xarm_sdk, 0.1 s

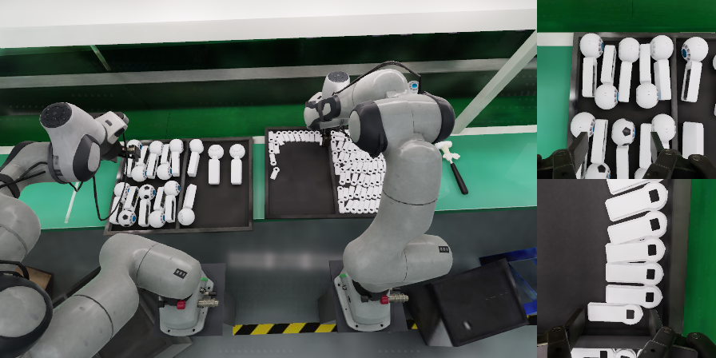R 598 -233 13, 0 0 -100, 100 -2 0, 70. L 375 481 246, 26 1 -96, 3 -100 0, 68. Camera -168 2 1109, 47 1 -89, -2 -100 -2
right.set_servo_cartesian([598.5, -233.4, 12.9, 179.9, -0.1, 89.0])
right.set_gripper_position(676)
left.set_servo_cartesian([374.7, 481.1, 246.4, 179.9, -15.3, 1.9])
left.set_gripper_position(658)

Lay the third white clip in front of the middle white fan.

right.set_servo_cartesian([597.6, -233.4, 13.6, 179.9, -0.1, 89.0])
right.set_gripper_position(291)
left.set_servo_cartesian([374.8, 481.2, 246.6, 180.0, -15.2, 1.9])
left.set_gripper_position(654)
